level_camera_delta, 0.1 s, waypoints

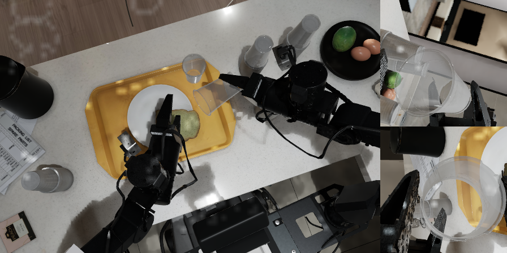R 86 593 198, -79 43 43, 48 88 0, 55. L -34 599 141, 16 26 95, -13 -95 28, 90. Camera 865, 0 99 17, 100 0 0

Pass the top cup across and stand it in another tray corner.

R491505496494500507498 L500500500499501500501
